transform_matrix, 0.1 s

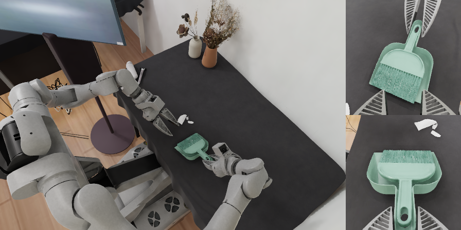R 507 -201 80, -3 56 -83, 100 3 -1, 30. L 448 1 123, 35 -62 -70, -90 -43 -7, 49. Camera 150 -450 1113, 29 44 -85, 83 -55 0
right matrix: -0.019 0.999 -0.026 0.507 0.825 0.030 0.564 -0.201 0.565 -0.011 -0.825 0.080; gripper: 0.030
left matrix: 0.261 -0.900 0.348 0.448 -0.656 -0.430 -0.620 0.001 0.708 -0.066 -0.703 0.123; gripper: 0.049

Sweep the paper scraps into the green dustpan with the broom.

right matrix: -0.035 0.999 -0.019 0.507 0.871 0.039 0.491 -0.202 0.491 0.001 -0.871 0.097; gripper: 0.000
left matrix: 0.164 -0.962 0.217 0.484 -0.733 -0.266 -0.626 -0.042 0.660 -0.056 -0.749 0.124
